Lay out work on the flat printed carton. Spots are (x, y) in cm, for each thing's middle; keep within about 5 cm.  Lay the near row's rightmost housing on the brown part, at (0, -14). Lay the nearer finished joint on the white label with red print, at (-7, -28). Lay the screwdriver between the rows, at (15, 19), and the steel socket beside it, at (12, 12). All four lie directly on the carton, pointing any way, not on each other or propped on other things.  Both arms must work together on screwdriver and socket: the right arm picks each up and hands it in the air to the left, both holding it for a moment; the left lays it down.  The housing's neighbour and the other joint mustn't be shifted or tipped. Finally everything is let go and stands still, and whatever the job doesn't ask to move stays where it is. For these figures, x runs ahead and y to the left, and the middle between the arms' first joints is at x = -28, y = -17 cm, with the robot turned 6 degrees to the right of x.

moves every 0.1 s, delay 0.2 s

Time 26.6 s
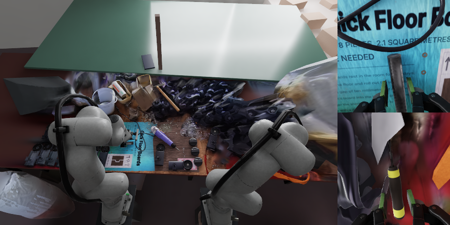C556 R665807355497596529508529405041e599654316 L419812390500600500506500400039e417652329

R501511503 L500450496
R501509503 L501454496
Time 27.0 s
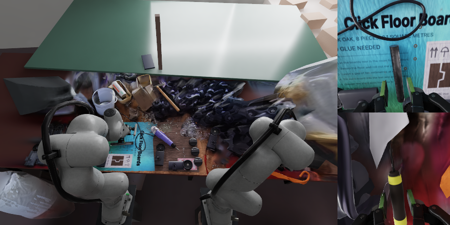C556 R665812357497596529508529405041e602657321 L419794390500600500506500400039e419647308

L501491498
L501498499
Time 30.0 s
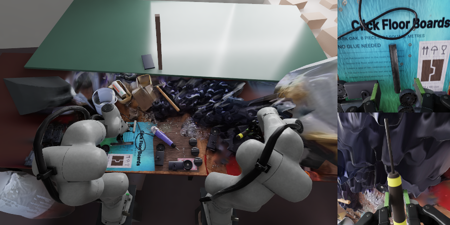C556 R627770391469587538542548423026e581646293 L421786389502600498509498400065e420646299

R442495525505489504490 L543483506487484489500
R440495521505489505490 L543482507487482489500
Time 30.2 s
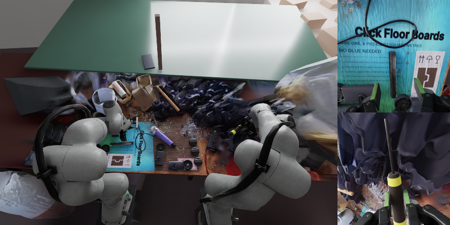C556 R615769398464585538546552428026e580646294 L427783389507599492519491402065e420646300

R439495517505488505490 L544482506486482489500
R438496513506487505490 L544482506487482489500
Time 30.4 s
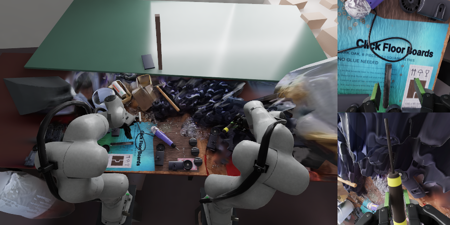C556 R603768403458583538551556434026e579646295 L436779390517597484530480407065e420646303

R437497508506487505490 L543482506487482490500
R436497505505488505490 L543482506487482490500
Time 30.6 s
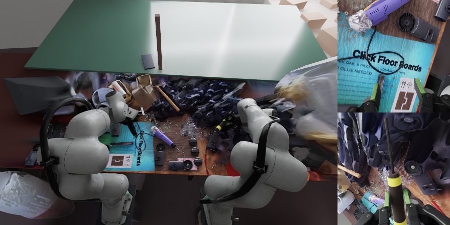C556 R590767406452580536555560441026e578646296 L446775391527594478540468414065e421646306

R436497502505489505490 L544482506486482490500
R436497500505489505490 L544483508486481489500
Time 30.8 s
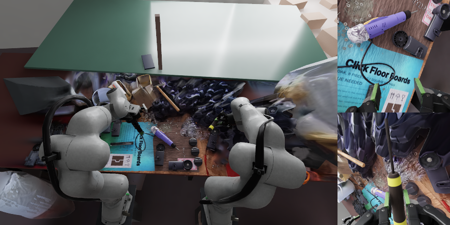C556 R576766408446577534558564450026e577646296 L455771392537589473548457424065e421647309

R437499496504490504490 L544483507487482489500
R437499495504491504490 L543482506487482490500
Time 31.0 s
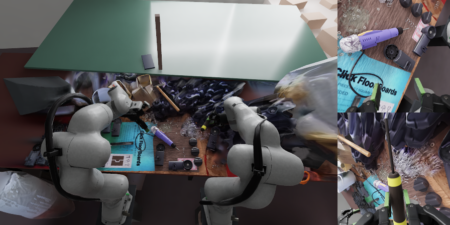C556 R563766408440574532560567457026e575646297 L464767393548583470554445436065e421647312

R437499494504491504490 L543482506487482490500
R437499492504491504490 L543483507487481490500
